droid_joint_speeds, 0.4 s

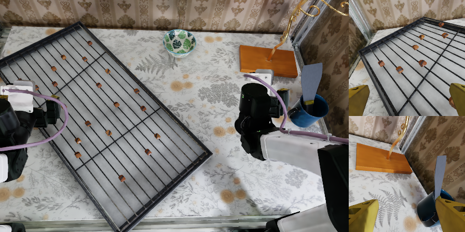R joints 12 92 33 35 49 -12, 393 -338 136, 76 -59 -27, -42 -76 50, 66. L joints 0 86 20 45 -2 9, 382 334 104, 93 9 -36, 4 -99 -14, 93. Camera -11 -5 727, 47 -8 -88, -3 -100 7

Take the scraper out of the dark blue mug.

[-0.03, 0.25, 0.12, 0.51, 0.43, -0.45, 0.30, 0.00, 0.00, 0.00, 0.00, 0.00, 0.00, 0.00]
